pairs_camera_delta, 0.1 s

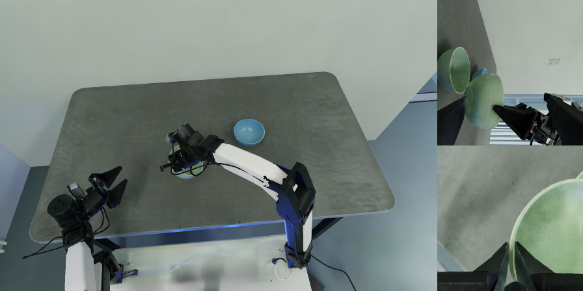R -155 68 875, -58 30 75, 71 -26 65, 4. L -307 97 815, 56 -65 52, 5 -59 -80, 77. Camera 948, -1 -54 -84

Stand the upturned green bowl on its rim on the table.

R: position x=+9 y=-14 z=-14 rotation rx=-4.2 ry=-5.6 rz=+4.9 grip=-4 | L: position x=+28 y=-11 z=+9 rotation rx=+0.4 ry=+2.3 rz=+3.4 grip=-1
